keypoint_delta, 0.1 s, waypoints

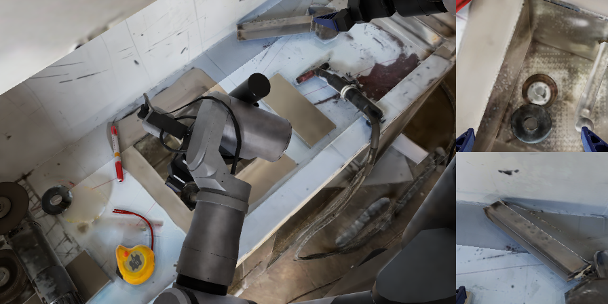R 212 582 617, -61 60 52, 65 0 76, 103. L -96 714 324, -45 86 23, 47 1 88, 77. Camera 756, 0 90 44, 100 0 0

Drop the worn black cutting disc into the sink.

L446500513474494498495494479
